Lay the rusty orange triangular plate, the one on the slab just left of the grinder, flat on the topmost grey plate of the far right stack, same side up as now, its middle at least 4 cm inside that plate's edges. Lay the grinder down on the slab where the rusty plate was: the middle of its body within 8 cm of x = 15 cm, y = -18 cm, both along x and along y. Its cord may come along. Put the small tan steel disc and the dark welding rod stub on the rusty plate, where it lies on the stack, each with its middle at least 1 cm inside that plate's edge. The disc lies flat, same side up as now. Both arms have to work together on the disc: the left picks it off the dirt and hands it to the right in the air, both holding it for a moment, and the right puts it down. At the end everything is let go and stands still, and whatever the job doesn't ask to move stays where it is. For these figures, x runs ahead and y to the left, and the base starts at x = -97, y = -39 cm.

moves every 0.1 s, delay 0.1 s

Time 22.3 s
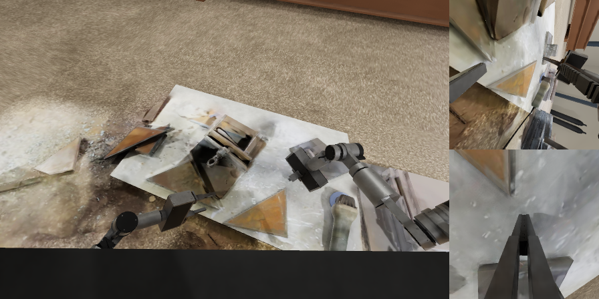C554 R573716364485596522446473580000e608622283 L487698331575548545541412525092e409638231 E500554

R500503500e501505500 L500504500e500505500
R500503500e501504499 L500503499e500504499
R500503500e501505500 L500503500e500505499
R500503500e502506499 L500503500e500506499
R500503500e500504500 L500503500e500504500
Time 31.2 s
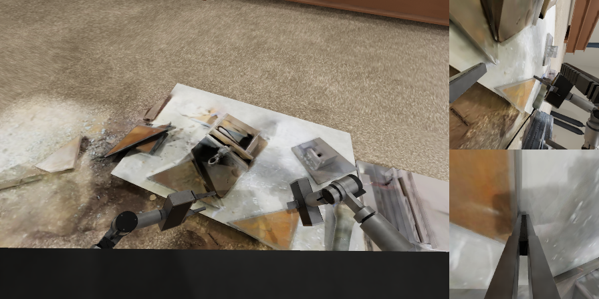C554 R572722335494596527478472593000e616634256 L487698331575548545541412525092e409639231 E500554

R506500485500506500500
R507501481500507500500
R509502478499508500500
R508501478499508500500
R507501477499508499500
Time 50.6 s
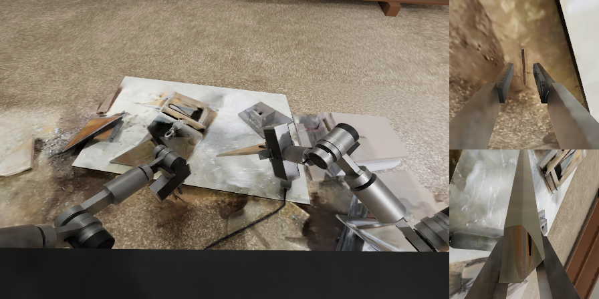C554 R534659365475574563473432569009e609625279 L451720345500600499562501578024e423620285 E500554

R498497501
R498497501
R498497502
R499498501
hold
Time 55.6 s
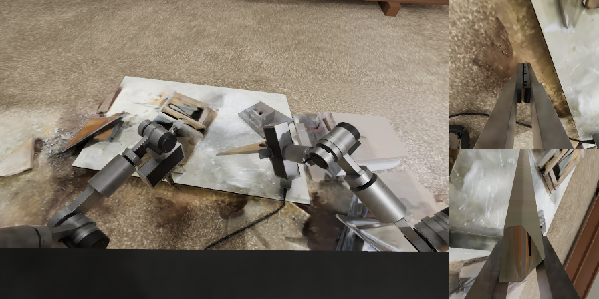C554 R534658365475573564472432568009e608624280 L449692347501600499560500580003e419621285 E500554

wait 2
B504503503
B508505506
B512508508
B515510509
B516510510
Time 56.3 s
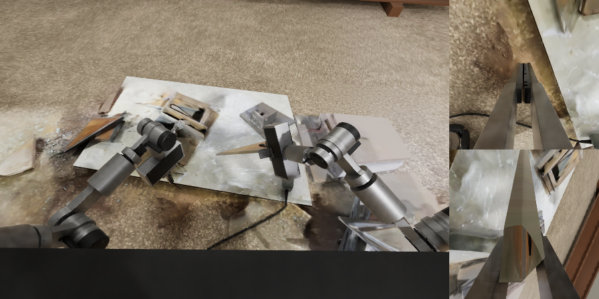C554 R534658365475573564472432568009e609624279 L449692347500600499559500580003e419621285 E500554

B516510510
B516510510
B515510510
B515510510
B515510510
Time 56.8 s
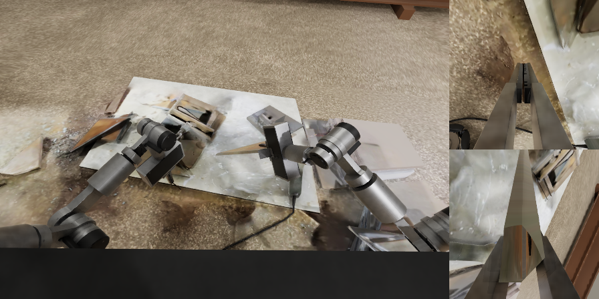C554 R534658365475573564472432568009e609624279 L449692347500600499559500580003e419621285 E500554

B516510510
B516510510
B516510510
B516510510
B516510510
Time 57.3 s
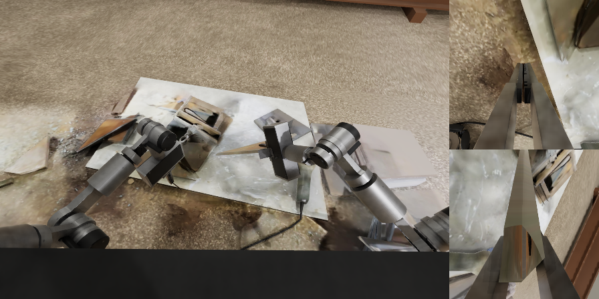C554 R534658365475573564472432568009e609624279 L449692347500600499559500580003e419621285 E500554

B516510511
B516510510
B516510510
B516510510
B516510510
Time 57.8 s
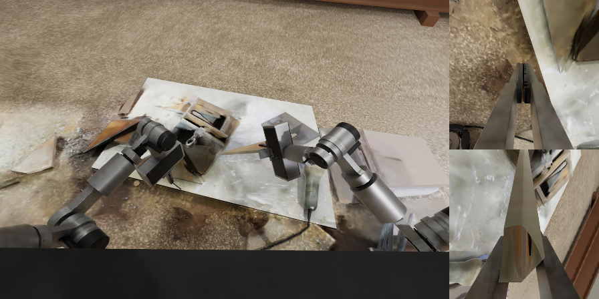C554 R534658365475573564472432568009e609624279 L449692347500600499559500580003e419621285 E500554

B516510510
B515510510
B511507507
B507504505
hold
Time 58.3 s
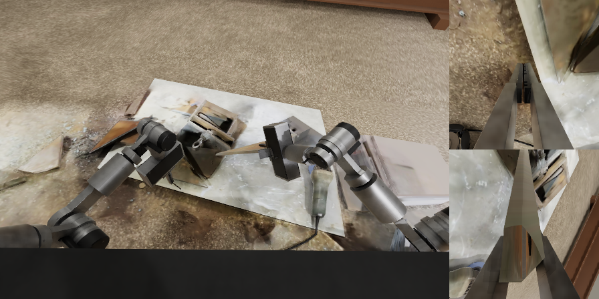C554 R534658365475573564472432568009e609624279 L449692347500600499559500580003e419621285 E500554

hold
hold
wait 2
R509498500500502500491
R519497500500504500491
R536495500500507499491
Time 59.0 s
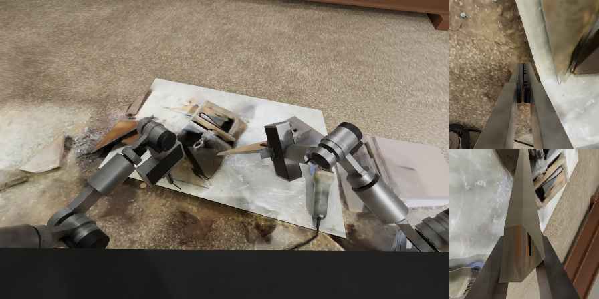C554 R537657365476573564474432568009e612624278 L449692347500600499559500580003e419621285 E500554

R549493499499509499491
R554492499499510500491
R555492499500511500491
R554493499500511500492
R555493499500510500491
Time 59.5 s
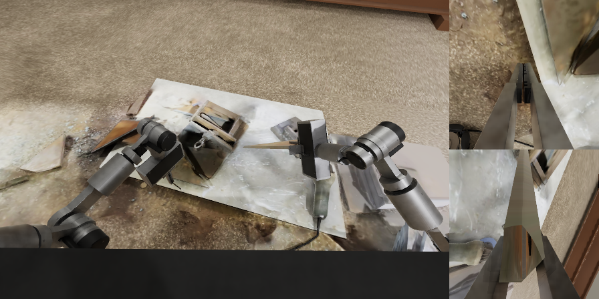C554 R565652364489573567487432572009e624623273 L449692347500600499559500580003e419621285 E500554

R555492498500510500491
R555492498500511499491
R555493499500511499491
R555494499500510500491
R555494498500510500491
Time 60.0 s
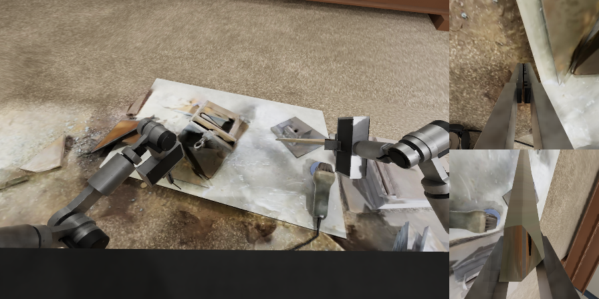C554 R597648363504573568503432573009e638620265 L449692347500600499559500580003e419621285 E500554

R556495498500511500491
R556496499500511500491
R555497498499510499491
R555497498500510499491
R556498498500511500491
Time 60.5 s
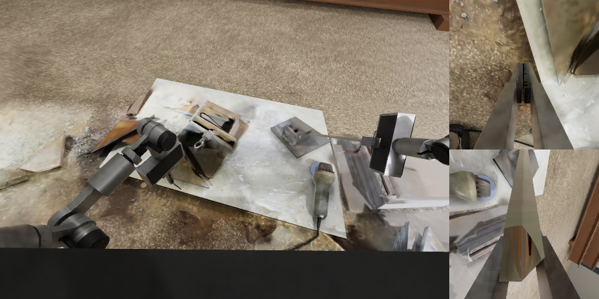C554 R626645362517573566517432572009e648615258 L449692347500600499559500580003e419621285 E500554

R556499498500511500492
R556500498500511500491
R556501498500511500492
R556501498500511500491
R555501498500510500491
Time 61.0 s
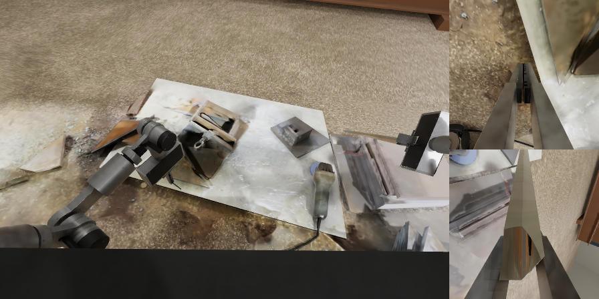C554 R653646362529573561530432567009e655611252 L449692347500600499559500580003e419621285 E500554

R555502498500510499491
R556502498500511499491e504496497
R556502497500511500491
R555502497500511500492
R555502498499510500492
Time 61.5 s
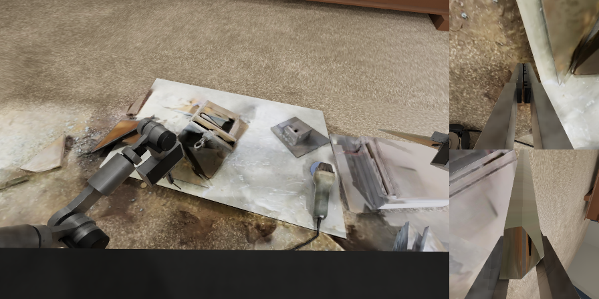C554 R686647360542574553543432560009e658608251 L449692347501600499559500580003e419621285 E500554

R552508499500511500491
R548514498502512500491
R530521498504511502492
R515525499507509504491
R505528500508507504492
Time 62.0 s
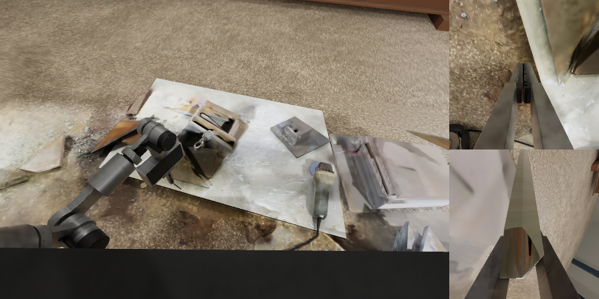C554 R703657360549571550556430544009e656609252 L449692347500600499559500580002e419621285 E500554

R502529499507507504491
R501529499506507503492
R501528499506507503492
R500522499505505503492
R500515499503503502492
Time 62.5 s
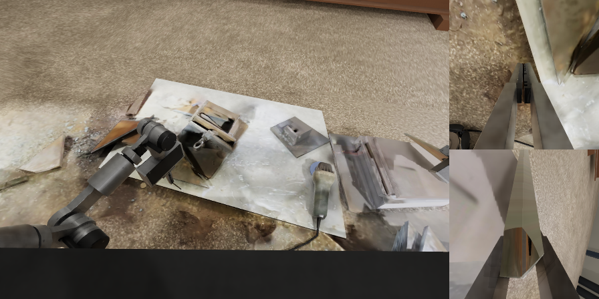C554 R703670360551569552565430530009e652614249 L449692347501600499559500580002e419621285 E500554

R501513500503503501492
R502513500504504501492
R501513499503504502492
R501513499503503502492
R501509500503502501492
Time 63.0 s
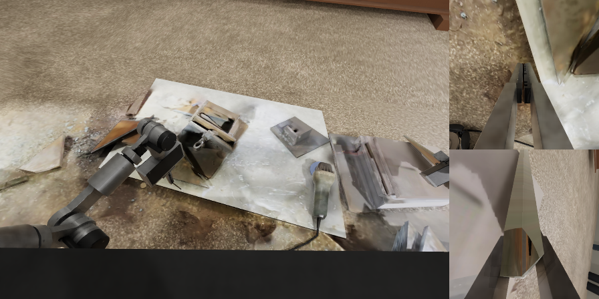C554 R703678360552567553569430520009e649617249 L449692347501600499559500580002e419621285 E500554

R501506500502502500492
R501503500
hold
hold
hold
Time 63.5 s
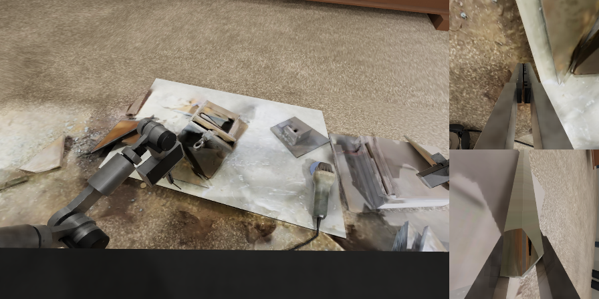C554 R703679360553566554569430518009e648618249 L449692347501600499559500580002e419621285 E500554

R501503499
R501505499
R500503500
hold
R500502499
R500502499
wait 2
R497503498498499497514
R494504496496497494513
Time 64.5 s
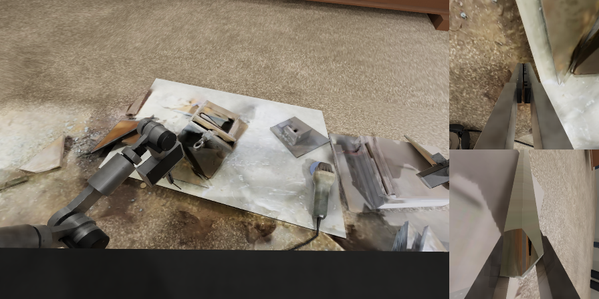C554 R703679360554564554567428519014e647618249 L449692347501600499559500580002e419621285 E500554

R492507496494496491528
R492511496492495489520
R491513498492494489522
R492514500492494489512
R489511497492494491510
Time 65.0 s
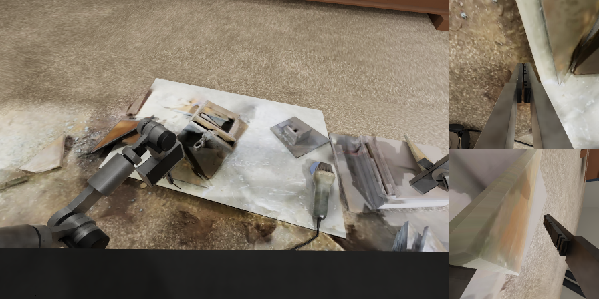C554 R698684359561560552548420537057e644621249 L449692347501600499559500580002e419621285 E500554

R487508495493495492505
R485505492494496494500
R483502489495496496500
R483501488495496496500
R483501488495496496500
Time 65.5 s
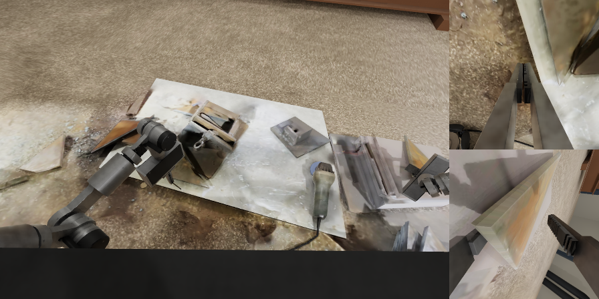C554 R689685355563559551535420549061e643623247 L449692347501600499559500580002e419621285 E500554

R485500490496497497500
R488501491496498498500
R488500492497498498500
R487499491497498498500
R485494488497498498500
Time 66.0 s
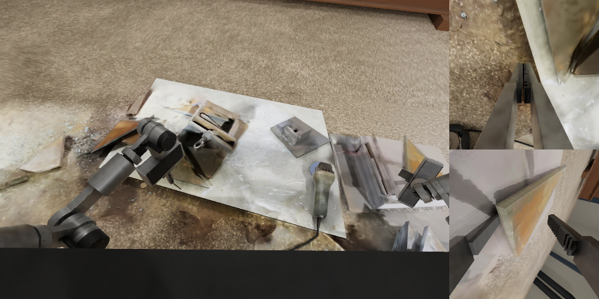C554 R683684352563559551529421554061e643623243 L449692347501600499559500580002e419621285 E500554

R484490485497498498500
R484477484491493494490
R483464485485487489490
R487467487487489489490
R490473490490491492493
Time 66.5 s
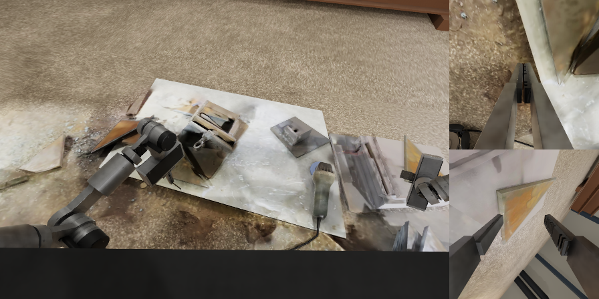C554 R674667344563558551507430572047e647620239 L449692347500600499559500580002e419621285 E500554

R494488494494495496500
R500498497
R500502498
R500502498
R500502499
R500502499
R500502499
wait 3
R492504500497496500505
R484508500494491499505
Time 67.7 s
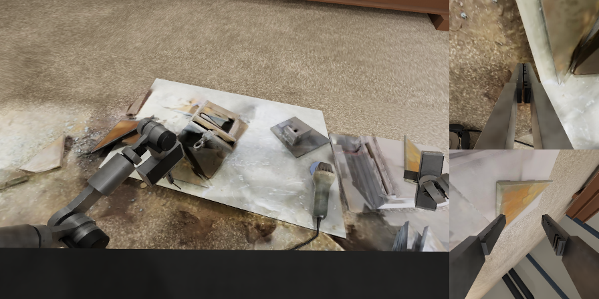C554 R671666344561560551500435576049e650618239 L449692347500600499559500580002e419621285 E500554

R469515500490483498514
R457520501486476497512
R454522501484474497518
R454523500484475497513
R454522501484475497517
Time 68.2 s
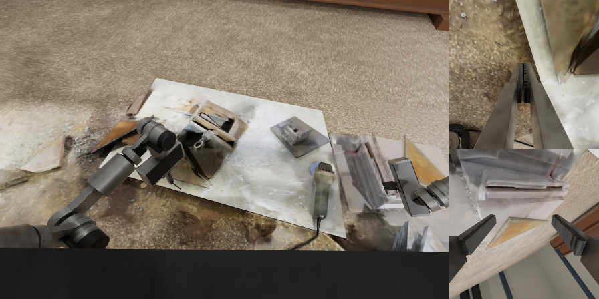C554 R647678344540573555459460582079e651617241 L449692347501600499559500580002e419621285 E500554

R453522501484474497513
R453521501484474497505
R453522500484475498500
R453522501484475498500
R452521501484474497500
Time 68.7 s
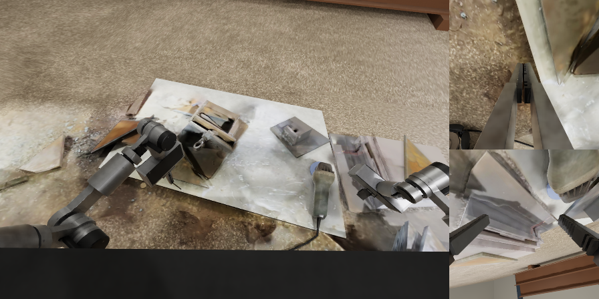C554 R624689344521586546424485563087e648618251 L449692347501600499559500580002e419621285 E500554

R453520501485475497500
R453521501485475497500
R465515501488481498500
R477509501492488499500
R489505501497495500500
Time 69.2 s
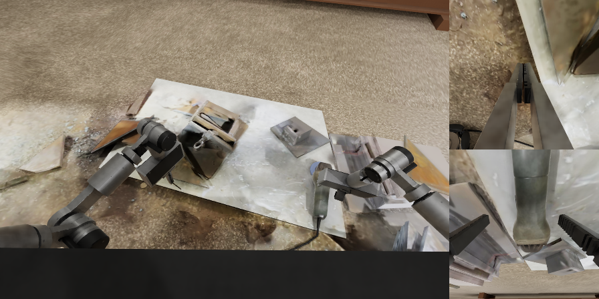C554 R604699344510595530405501530087e640620264 L449692347501600499559500580002e419621285 E500554

R496501501
hold
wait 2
R501506503
R502512507
R503520511
